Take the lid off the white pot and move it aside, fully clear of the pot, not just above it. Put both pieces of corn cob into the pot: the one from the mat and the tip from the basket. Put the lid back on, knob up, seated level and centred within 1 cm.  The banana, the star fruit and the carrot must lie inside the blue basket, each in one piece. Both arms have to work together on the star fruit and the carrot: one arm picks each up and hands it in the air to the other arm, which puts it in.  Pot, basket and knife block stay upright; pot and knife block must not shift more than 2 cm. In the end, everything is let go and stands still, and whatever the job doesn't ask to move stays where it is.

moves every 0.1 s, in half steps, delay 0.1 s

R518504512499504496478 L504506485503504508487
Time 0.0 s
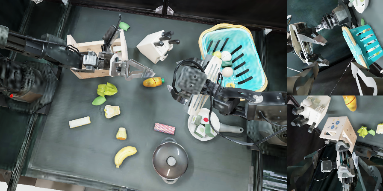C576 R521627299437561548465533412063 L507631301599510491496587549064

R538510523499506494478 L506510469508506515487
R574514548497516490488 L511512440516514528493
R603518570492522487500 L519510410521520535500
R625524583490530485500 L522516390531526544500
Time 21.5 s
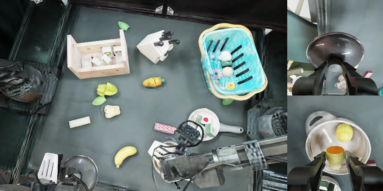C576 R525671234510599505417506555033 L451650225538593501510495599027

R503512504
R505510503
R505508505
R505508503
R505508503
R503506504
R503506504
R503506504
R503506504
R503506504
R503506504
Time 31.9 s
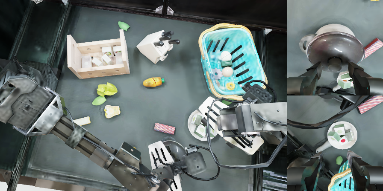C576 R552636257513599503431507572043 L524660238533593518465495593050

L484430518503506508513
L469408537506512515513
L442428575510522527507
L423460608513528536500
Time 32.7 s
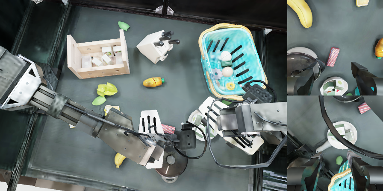C576 R552636257513599503431507572043 L503651265503597524499476597063

R481508495500498502515 L397514622492522544500
R462514489498498502515 L397516622488520544500
R424528479495496507509 L400520616484514541500
R397536471491496509500 L403520609481510537500
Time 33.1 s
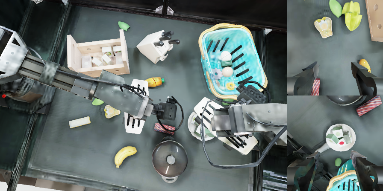C576 R547639256512599502431507572057 L487655287481596520519484597063

R375544462490496514500 L417526585482504529500
R364548455490496516500 L429534565483500523500
R358548454489496520500 L450536534490500512500
R356548454489496522500 L466534513493500507500
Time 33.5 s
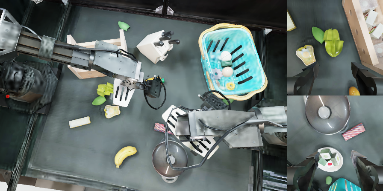C576 R524648250504600496430506571058 L475660301468594512523495597063

R356546454489496524500 L480520499
R356544452488496526500 L487510496
R360540452488498528500 L489506496
R366538455490498528500 L491506495
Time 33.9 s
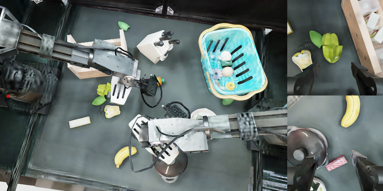C576 R499658244491599489430501571058 L474662301468594511523496597063

R391536457491498523500 L490506497
R416536462493498519500 L490506497
R447528469496498513500 L492504497
R468518476497498510500 L492504497
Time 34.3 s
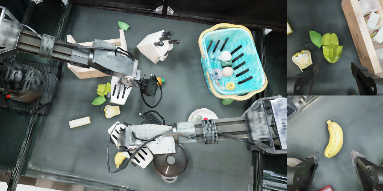C576 R484668239482597486430498571058 L474662301468594511523496597063

R483500482499496506500 L492504497
R489488483499496506500 L492504497
R494482485499496506500 L492504497
R494482487499498506500 L492504497
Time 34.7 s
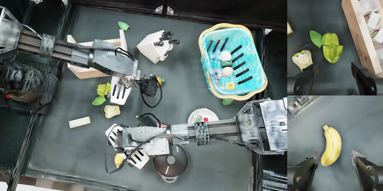C576 R482670238481597485430497571058 L474662300468594511523497597063

R496480486 L494504499
R498480486 L496502499
R498480486
R498482486
R498482486
R498482488
R498482488
R498482488
R498482488
R495488480 L492520501
R492496473 L486538504
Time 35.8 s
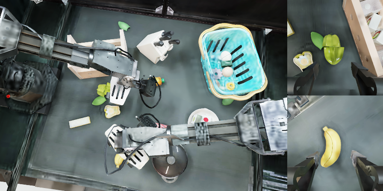C576 R482670238480597485430497571058 L472663300467594510523497597063

R490512473 L482554505
R489524477 L480562505
R489522483 L485554506
R488516488 L487544506
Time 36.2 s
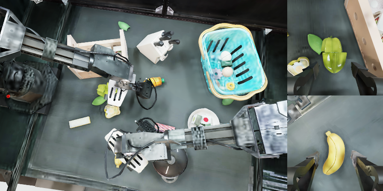C576 R481675235480597485429497571058 L469672300467594510524498597063

R491508491 L493528505
R493504497 L497514505
R495496497 L501506504
R495494497 L501506504
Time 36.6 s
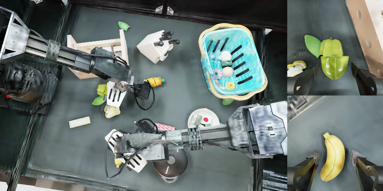C576 R480678235480597485430496571058 L469675301467594510524498597063

R497492496 L501506504
R499492496 L501506504
R497492496 L501504504
R497492496 L501504504
R497492496
R497492496
R499492496
R499490496
R497490496
R497490496
R497490496
R497490496
R497490496500498500460 L502498498502500498460
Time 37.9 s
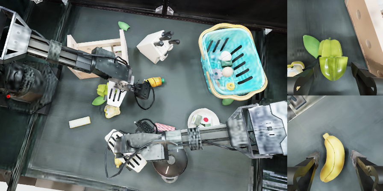C576 R480678235480597485430496571058 L468676301467594510523497597063

R497492496500498500460 L500498500502500498460
R497492496500498502460 L500500500500500500460
R497494496500500502470 L498500498500500500460
R497492496498500502470 L498500498500500500460
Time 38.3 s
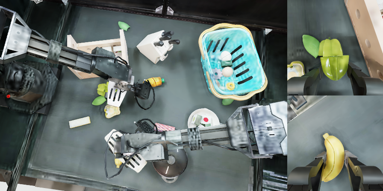C576 R480678235480597485430496571031 L469676301467594511524497597044

R497492496498500502471 L498500498500500500460
R502472502
R507452505
R510406511501496506490
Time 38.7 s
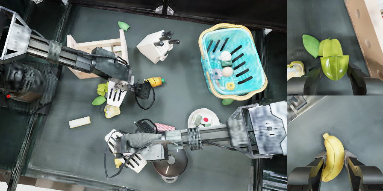C576 R481677234481597485429497571030 L469676301467594511524497597044

R508366513503494510490
R540362539507496507490
R568374565510498503490
R596406591511502494490
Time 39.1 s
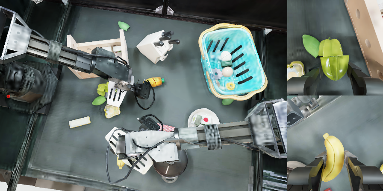C576 R487657238480597487427494568030 L469676301467594511524497597044

R612436605512506488490
R621454608512508484490
R624460605512510484490
R626462603512514484490
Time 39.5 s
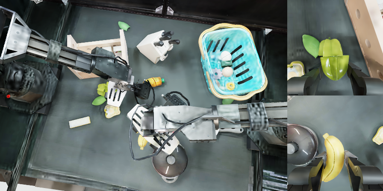C576 R507649256488599494429496571030 L469676301467594511524497597044

R626464603510516486490
R626468603508518487490
R626468603508520487490
R628470603508524487490
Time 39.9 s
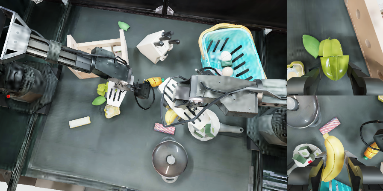C576 R528643274495600500437497578030 L469676301467594511523497597044

R628472601508526487490
R628474601508532489490
R628476601508536489490
R628486601506540489490
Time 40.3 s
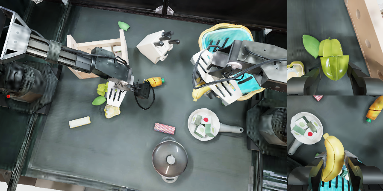C576 R549637292502600505452496588030 L469676301467594511523497597044

R628496601506542489490
R618538592506542489490
R609574581504540489490
R575612558503528492490
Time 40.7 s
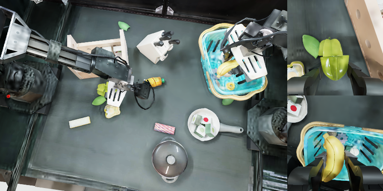C576 R569641309508599508476494597030 L469676301467594511523497597044

R550634537501518494490
R524630515497508494490
R513616504497504494490
R508592501
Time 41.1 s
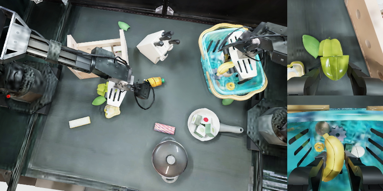C576 R574661314510599508483494598030 L469676301467594511523497597044

R508574499
R512562496
R513556492
R509534495
